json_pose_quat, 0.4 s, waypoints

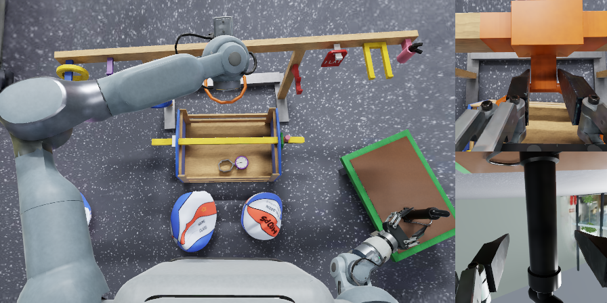R 178 -597 228, 51 -84 -18, 86 52 0, 65. L 631 8 395, 50 3 -87, 6 -100 0, 27. Camera 155 -8 1213, 24 1 -97, 0 -100 -1
{"right": {"position": [0.178, -0.597, 0.228], "rotation": [0.558, 0.377, 0.668, -0.316], "gripper": 0.065}, "left": {"position": [0.631, 0.008, 0.395], "rotation": [0.008, -0.966, -0.031, -0.257], "gripper": 0.027}}

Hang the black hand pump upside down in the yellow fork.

{"right": {"position": [0.190, -0.615, 0.226], "rotation": [0.562, 0.369, 0.672, -0.310], "gripper": 0.025}, "left": {"position": [0.632, 0.007, 0.396], "rotation": [0.002, -0.965, -0.031, -0.259], "gripper": 0.043}}
